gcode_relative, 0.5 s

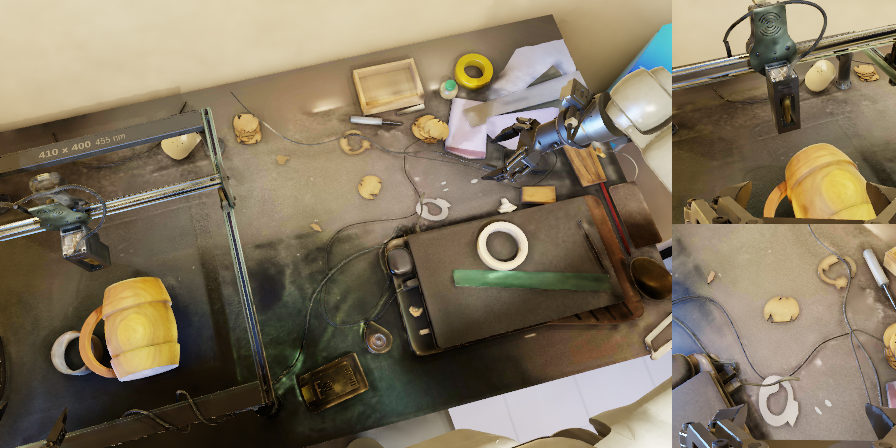R 507 -394 193, 23 50 -83, 79 -60 -14, 89. L 301 451 322, 76 -30 -58, -38 -92 -3, 89. Camera 173 29 1163, 29 -10 -95, -31 -95 0

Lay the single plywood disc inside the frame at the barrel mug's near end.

T1 G91 G1 X41.4 Y90.6 Z-77.5 A-13.1 B7.8 C10.3 S89.4
